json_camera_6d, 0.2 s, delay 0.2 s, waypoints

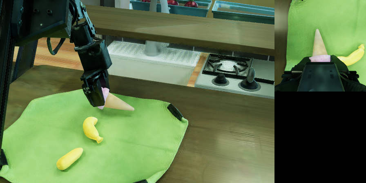R -66 7 732, 28 90 33, -21 40 -89, 36. Camera 404, 0 -87 -49
{"arm": {"position": [-0.066, 0.007, 0.732], "rotation": [0.937, -0.175, -0.302, -0.214, 0.396, -0.893], "gripper": 0.036}}

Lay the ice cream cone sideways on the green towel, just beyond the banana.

{"arm": {"position": [-0.062, 0.016, 0.736], "rotation": [0.883, -0.112, -0.456, -0.372, 0.424, -0.826], "gripper": 0.000}}
